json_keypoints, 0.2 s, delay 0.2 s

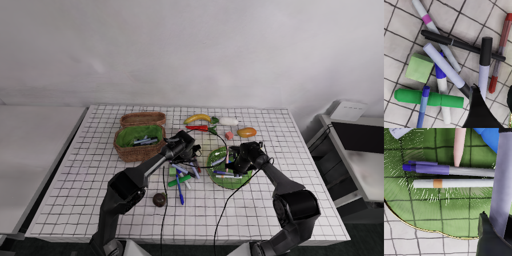R 307 -229 92, -1 0 -100, -3 -100 0, 15. L 369 16 123, 21 -4 -98, 44 -89 13, 31. Camera -65 10 894, 63 -2 -78, 1 -100 3
{"right": {"points": [308.0, -229.2, 212.0, 307.6, -212.0, 91.9, 306.6, -247.0, 92.0]}, "left": {"points": [344.4, 21.1, 239.8, 380.6, -6.6, 125.9, 358.0, 38.5, 119.1]}}

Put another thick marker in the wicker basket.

{"right": {"points": [307.5, -226.4, 224.2, 307.4, -214.6, 104.2, 306.6, -238.8, 104.2]}, "left": {"points": [340.0, 8.5, 233.4, 379.1, -19.9, 120.6, 355.3, 24.5, 112.7]}}
